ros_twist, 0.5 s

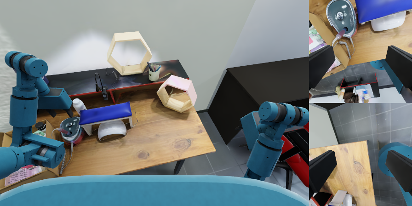R 384 -414 254, 27 1 -96, -96 -3 -27, 72. L 467 424 319, 3 1 -100, -1 -100 -1, 72. Base. Head 0 50. Camera 64 -2 886, 64 -1 -77, 0 -100 1

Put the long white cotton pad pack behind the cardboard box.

right_twist: {linear: {x: 0.000, y: 0.000, z: 0.000}, angular: {x: 0.00, y: 0.00, z: 0.00}}
right_gripper: {position: 0.072}
left_twist: {linear: {x: 0.000, y: 0.000, z: 0.000}, angular: {x: 0.00, y: 0.00, z: 0.00}}
left_gripper: {position: 0.072}
cmd_vel: {linear: {x: 0.019, y: -0.026}, angular: {z: -0.101}}
head: {pan: 0.00, tilt: 0.00}
